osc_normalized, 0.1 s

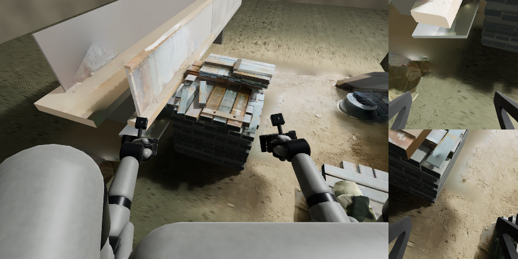R 596 -275 105, 74 -12 -66, 3 -98 21, 89. L 586 283 92, 72 14 -67, 1 -98 -19, 89. Base. Camera 64 61 717, 69 0 -72, 0 -100 0

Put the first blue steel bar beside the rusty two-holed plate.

[0.000, 0.000, 0.000, 0.000, 0.000, 0.000, -0.98, 0.000, 0.000, 0.000, 0.000, 0.000, 0.000, -0.99, 0.031, -0.005, -0.005]
